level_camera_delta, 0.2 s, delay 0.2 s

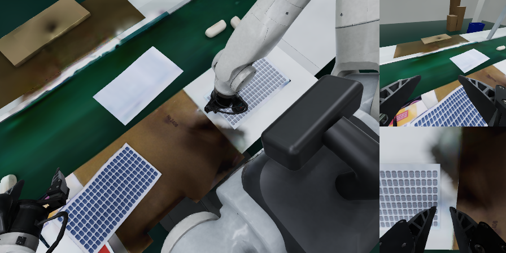R 111 705 325, 0 100 0, -77 0 -64, 31. L -353 508 43, -26 57 78, 95 0 31, 82. Camera 752, 1 94 33, 100 -1 0

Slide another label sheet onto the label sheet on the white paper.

R421457451497493505497
